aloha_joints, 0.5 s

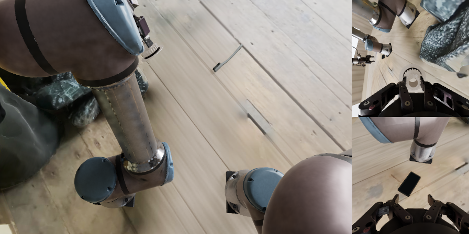R joints -157 -76 -135 -78 93 13, -16 -496 110, -7 31 -95, 98 17 -2, 87. L joints -71 -113 -92 -106 69 58, 488 151 147, -46 -54 -71, 32 64 -70, 43. Camera -43 -3 859, 34 4 -94, 6 -100 -2
[-1.238, -1.977, -1.604, -1.842, 1.210, 1.010, 0.49, -2.740, -1.318, -2.351, -1.367, 1.628, 0.226, 1.00]

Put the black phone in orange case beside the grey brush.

[-1.238, -1.977, -1.604, -1.842, 1.210, 1.010, 0.04, -2.762, -1.061, -2.717, -1.022, 1.649, 0.770, 1.00]
